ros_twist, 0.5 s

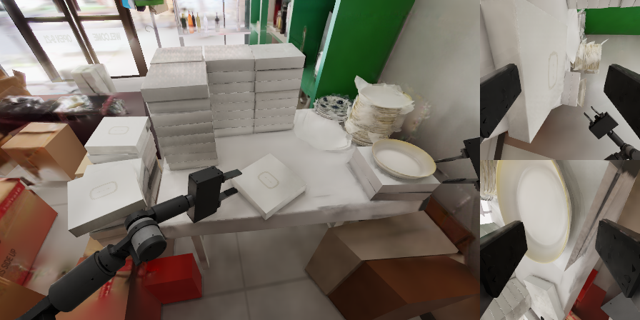R 563 -602 171, 59 21 -78, -73 -27 -62, 55. L 587 17 93, 62 -75 -25, 16 -18 97, 70. Base. Head 0 44. Camera 146 -2 614, 72 0 -69, 0 -100 0

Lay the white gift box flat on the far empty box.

right_twist: {linear: {x: 0.000, y: 0.000, z: 0.000}, angular: {x: 0.00, y: 0.00, z: 0.00}}
right_gripper: {position: 0.056}
left_twist: {linear: {x: 0.009, y: 0.027, z: -0.005}, angular: {x: 0.03, y: 0.04, z: 0.03}}
left_gripper: {position: 0.069}
cmd_vel: {linear: {x: 0.000, y: 0.000}, angular: {z: 0.000}}
head: {pan: 0.00, tilt: 0.00}
